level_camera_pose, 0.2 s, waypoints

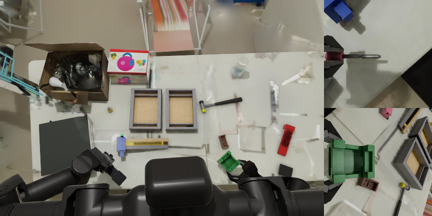R 314 1218 133, -44 72 54, 76 -1 65, 66. L -277 1242 152, -5 100 4, -66 0 -75, 15. Camera 1308, -1 94 33, 100 1 0
R579805283456572554576499565066 L431811288495600504434500425015

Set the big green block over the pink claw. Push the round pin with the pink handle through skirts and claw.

R569804283457571555579500561025 L431811288495600504434500425000
